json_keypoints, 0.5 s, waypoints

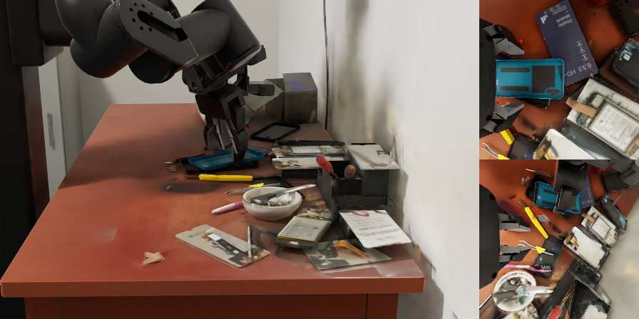R 251 -69 100, 27 22 -94, 64 -77 0, 31. L 239 97 22, 0 -1 -100, 54 -84 0, 93. Camera 195 -1340 460, 5 95 -30, 100 -5 0
{"right": {"points": [218.9, -95.6, 212.8, 234.3, -49.7, 100.1, 267.0, -89.1, 100.1]}, "left": {"points": [239.4, 97.9, 141.6, 269.5, 49.6, 21.8, 208.6, 144.7, 21.4]}}

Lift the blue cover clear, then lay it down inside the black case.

{"right": {"points": [218.8, -95.5, 213.0, 234.7, -50.3, 100.2, 266.5, -88.5, 100.3]}, "left": {"points": [244.5, 101.5, 137.7, 268.3, 63.9, 17.9, 221.3, 138.8, 17.6]}}
